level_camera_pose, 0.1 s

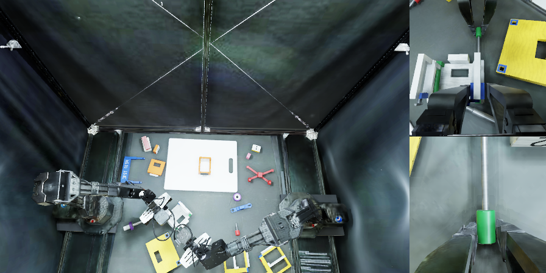R -39 1234 47, -34 88 34, 70 0 71, 13. L -139 1190 146, 44 81 -38, -70 5 -71, 20. Camera 1254, 2 91 42, 100 -3 0
R490809262466588534570500571013 L465798287544581462430505429020

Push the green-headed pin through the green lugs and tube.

R489807262467589531570501571006 L465798286544581462430505429000
